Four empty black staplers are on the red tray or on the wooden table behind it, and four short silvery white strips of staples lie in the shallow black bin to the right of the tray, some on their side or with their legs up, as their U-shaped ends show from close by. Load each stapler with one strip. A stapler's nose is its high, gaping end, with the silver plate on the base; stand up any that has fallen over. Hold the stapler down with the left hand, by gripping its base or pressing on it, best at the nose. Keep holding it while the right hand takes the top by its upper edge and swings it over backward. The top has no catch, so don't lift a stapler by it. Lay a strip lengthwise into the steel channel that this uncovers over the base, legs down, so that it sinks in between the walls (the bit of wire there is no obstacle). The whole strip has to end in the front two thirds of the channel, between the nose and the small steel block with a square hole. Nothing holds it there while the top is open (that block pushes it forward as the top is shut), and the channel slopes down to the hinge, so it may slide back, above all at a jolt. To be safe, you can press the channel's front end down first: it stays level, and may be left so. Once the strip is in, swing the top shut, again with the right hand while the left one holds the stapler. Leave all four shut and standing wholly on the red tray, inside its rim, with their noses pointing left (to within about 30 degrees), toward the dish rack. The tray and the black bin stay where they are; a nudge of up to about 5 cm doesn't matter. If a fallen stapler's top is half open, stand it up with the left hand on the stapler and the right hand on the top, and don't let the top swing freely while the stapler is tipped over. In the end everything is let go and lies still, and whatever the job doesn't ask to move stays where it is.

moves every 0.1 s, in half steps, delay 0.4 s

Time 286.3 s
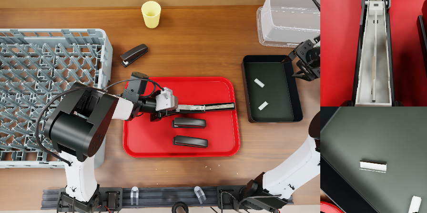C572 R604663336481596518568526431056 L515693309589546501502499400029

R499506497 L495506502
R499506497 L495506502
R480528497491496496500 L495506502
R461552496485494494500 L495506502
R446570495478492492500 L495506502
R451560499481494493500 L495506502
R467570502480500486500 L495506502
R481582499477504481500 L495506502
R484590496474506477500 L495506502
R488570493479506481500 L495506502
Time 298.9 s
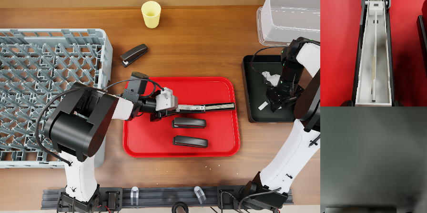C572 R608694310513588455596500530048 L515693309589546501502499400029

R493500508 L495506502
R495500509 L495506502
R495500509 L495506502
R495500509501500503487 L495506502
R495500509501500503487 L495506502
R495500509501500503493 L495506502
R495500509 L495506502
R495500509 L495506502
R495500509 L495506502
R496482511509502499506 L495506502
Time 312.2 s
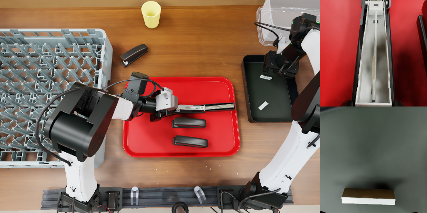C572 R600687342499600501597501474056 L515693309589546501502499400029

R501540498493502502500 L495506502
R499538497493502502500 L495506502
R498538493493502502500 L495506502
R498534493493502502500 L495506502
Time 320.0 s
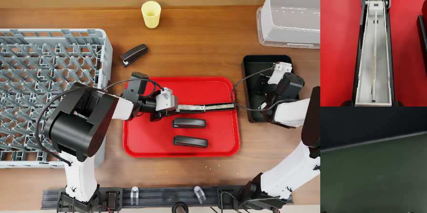C572 R601693343518558580598500478051 L515693309589546501502499400029

L495506502
R511464504504502500500 L495506502
R524428509507502498500 L495506502
R522420515505486493500 L495506502
R521418523509472488500 L495506502
R516412538512456485500 L495506502
R509408544513448483500 L495506502
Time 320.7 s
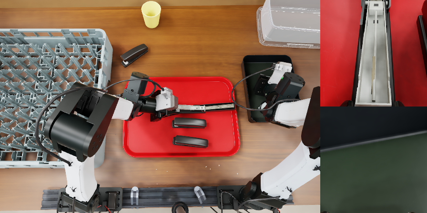C572 R601694342517561577597501478051 L515693309589546501502499400029

R508404548515444482500 L495506502
R506402547518442481500 L495506502
R507406543518442481500 L495506502
R510410540518440481500 L495506502
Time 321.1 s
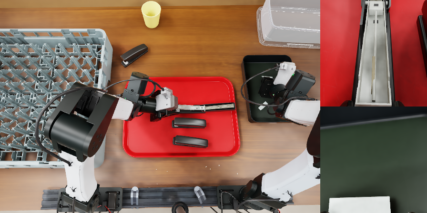C572 R603693340504570571600500494051 L515693309589546501502499400029

R515416540516440480481 L495506502
R516426538516440480481 L495506502
R517444534513440482491 L495506502
R517456530513442483500 L495506502
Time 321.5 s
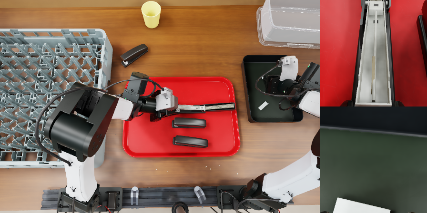C572 R603688341487574566598499520047 L515693309589546501502499400029

R521462529513442482500 L495506502
R521462529515442482500 L495506502
R521468529515442482500 L495506502
R521474529515442482500 L495506502
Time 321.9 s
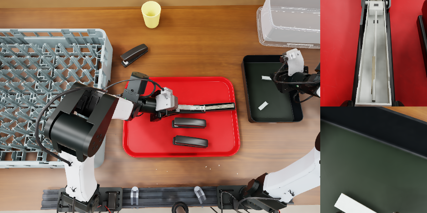C572 R604685341473578557590500543033 L515693309589546501502499400029

R521480529515444482500 L495506502
R521484529515444482500 L495506502
R522486527513444483500 L495506502
R522490527513446483500 L495506502
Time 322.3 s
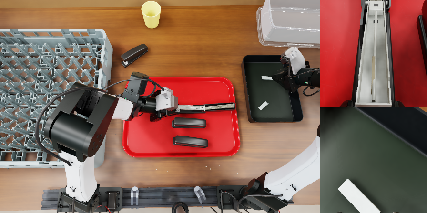C572 R605686341461582543575502566033 L515693309589546501502499400029

R524494528513446482500 L495506502
R522498526512446479500 L495506502
R518496520512454481500 L495506502
R514494514510464485500 L495506502
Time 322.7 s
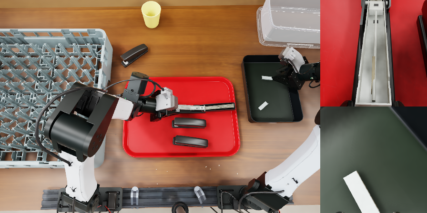C572 R606687341452583527555504583033 L515693309589546501502499400029

R505490508509470488500 L495506502
R505488508508474490500 L495506502
R503490508508476490500 L495506502
R504490512510482491500 L495506502
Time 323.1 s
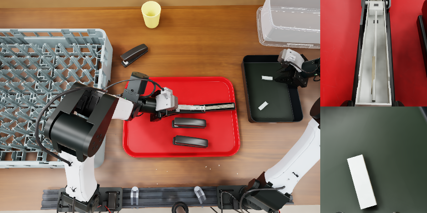C572 R608689340450586514536505593033 L515693309589546501502499400029

R504488517510488491500 L495506502
R506486519511492493500 L495506502
R505486521511494493500 L495506502
R504486523510496495500 L495506502
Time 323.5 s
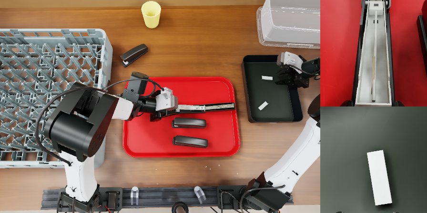C572 R608690338450586507526507596033 L515693309589546501502499400029

R505488521510496495500 L495506502
R502488518508496497500 L495506502
R500492511505498498500 L495506502
R501496509 L495506502
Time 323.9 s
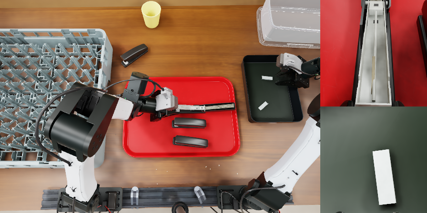C572 R608689338451587507524505597033 L515693309589546501502499400029

R500498504 L495506502
L495506502
L495506502
L495506502
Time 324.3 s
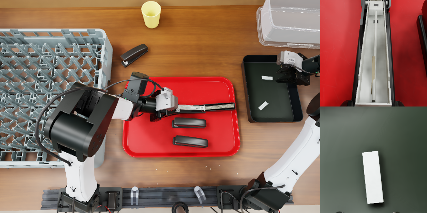C572 R608688340452587508522503597033 L515693309589546501502499400029

L495506502
L495506502
R490502505500494500500 L495506502
R480506507500490500500 L495506502
R480508507500490500500 L495506502
R478514502497488501500 L495506502
R484514498497488501500 L495506502
R487510495497492501500 L495506502
R489508494497492501500 L495506502
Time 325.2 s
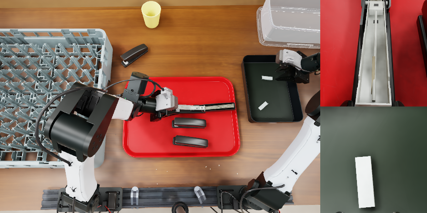C572 R606688342453588508518500598033 L515693309589546501502499400029

R490508492496492500500 L495506502
R493512491496494500500 L495506502
R495518492496496500500 L495506502
R497520490 L495506502
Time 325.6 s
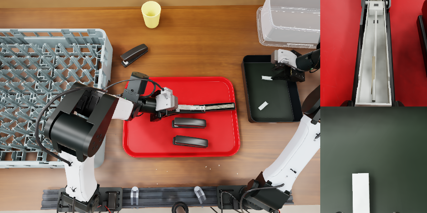C572 R604689343452588507514500599033 L515693309589546501502499400029

R497522490 L495506502
R498520489 L495506502
R497518486493498502500 L495506502
R497516486493498502500 L495506502
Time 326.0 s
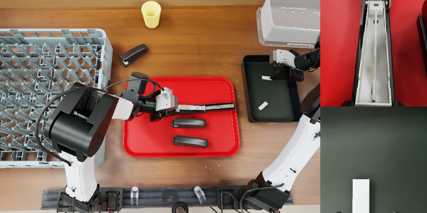C572 R603689343452588506512500599033 L515693309589546501502499400029

R497516486493498502500 L495506502
R496512488 L495506502
R496510488 L495506502
R497508490 L495506502
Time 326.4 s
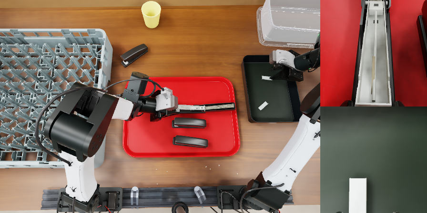C572 R603690343452588506512499599033 L515693309589546501502499400029

R497506492 L495506502
R497506492 L495506502
R498504495 L495506502
L495506502
